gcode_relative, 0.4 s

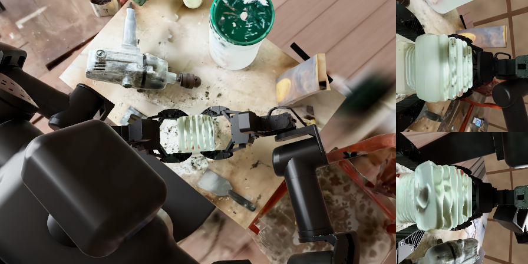R 242 -28 168, -60 66 -45, 74 67 -1, 96. L 225 -9 167, 59 -65 -48, -74 -67 0, 96. Camera 160 -88 1017, 10 8 -99, 62 -78 0

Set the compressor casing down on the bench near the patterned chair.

T1 G91 G1 X-0.5 Y0.1 Z16.1 A0.0 B-0.1 C-0.1 S54.7
T2 G91 G1 X-0.1 Y-0.3 Z16.8 A-0.3 B-0.2 C0.2 S54.8
